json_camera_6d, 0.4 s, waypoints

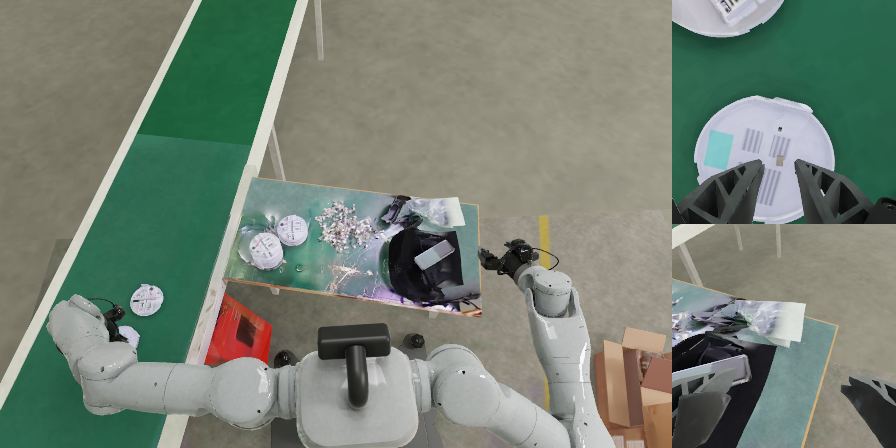R 460 69 1189, -18 -41 89, 98 -18 11, 79. L -661 362 1263, 2 48 88, 85 45 -27, 21. Camera 1299, -2 -49 -87
{"right": {"position": [0.460, 0.069, 1.189], "rotation": [-0.113, -0.893, -0.437, 0.978, -0.178, 0.111], "gripper": 0.079}, "left": {"position": [-0.661, 0.362, 1.263], "rotation": [0.522, -0.753, 0.401, 0.853, 0.447, -0.271], "gripper": 0.021}}

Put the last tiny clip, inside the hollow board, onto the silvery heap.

{"right": {"position": [0.460, 0.070, 1.189], "rotation": [-0.113, -0.892, -0.437, 0.978, -0.178, 0.110], "gripper": 0.079}, "left": {"position": [-0.662, 0.371, 1.273], "rotation": [0.523, -0.749, 0.406, 0.852, 0.447, -0.272], "gripper": 0.022}}
